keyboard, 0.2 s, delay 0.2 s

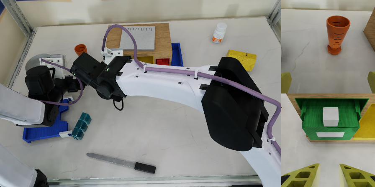R -101 526 402, -1 71 70, 100 0 2, 21. L -285 547 456, 7 37 93, 100 -7 -5, 92. Camera 619, -4 84 54, 100 5 0

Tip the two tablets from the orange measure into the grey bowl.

R> x1 L> d1 f3 w6
